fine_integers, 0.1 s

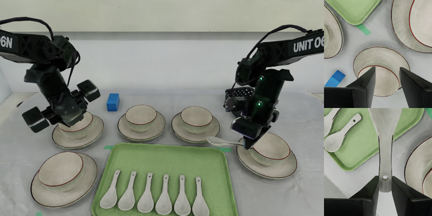R 308 -200 136, -22 13 -97, 71 -65 -25, 16. L 374 288 159, 26 -2 -97, -64 74 -19, 31. Camera -104 24 552, 81 1 -59, 2 -100 0
30826,-19953,13577,-26745,-11891,2228,1609,37383,28766,15936,-10375,27118,-1693,3051

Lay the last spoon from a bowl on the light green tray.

30702,-18708,12196,-24167,-16467,1932,0,37392,28765,15946,-10373,27106,-1700,3180
